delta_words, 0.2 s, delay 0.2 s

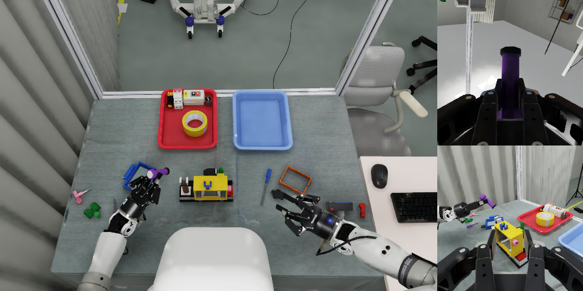R 199 983 359, -81 15 56, 58 7 81, 41. L -213 1075 494, 56 -28 78, -75 22 62, 22. Camera 1292, 0 87 49, 100 0 0

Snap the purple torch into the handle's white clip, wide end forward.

R left 93 up 49 near 6 tipaway 17 ccw 19 tipright 15 open 1 L right 79 up 55 near 46 tipaway 11 cw 19 tipright 9 close 22
